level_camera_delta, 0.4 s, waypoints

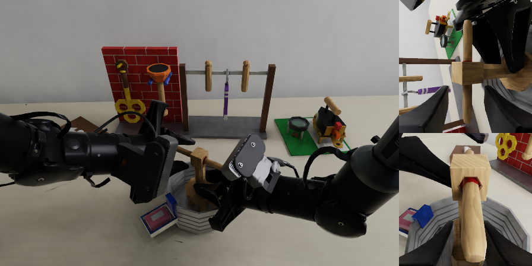R 5 379 330, -79 36 50, 54 1 84, 29. L -34 317 343, 72 48 51, -28 86 -42, 38. Camera 452, -1 62 78, 100 2 0

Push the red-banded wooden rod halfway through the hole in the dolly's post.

R499495500501500501501 L500500500500500499546
